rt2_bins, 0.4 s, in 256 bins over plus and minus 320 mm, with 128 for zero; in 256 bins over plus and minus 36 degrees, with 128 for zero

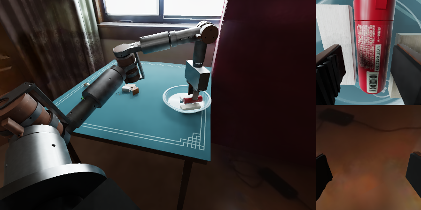R 652 -465 -364, 73 -1 -69, 1 -100 3, 72. L 704 321 50, 0 0 -100, -59 -81 0, 40. Base. Head 41 37. Camera 133 49 439, 61 53 -59, 65 -76 -1

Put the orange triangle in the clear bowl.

0 128 128 128 128 128 128 0 128 128 134 128 128 128 98 128 128 128 128 128
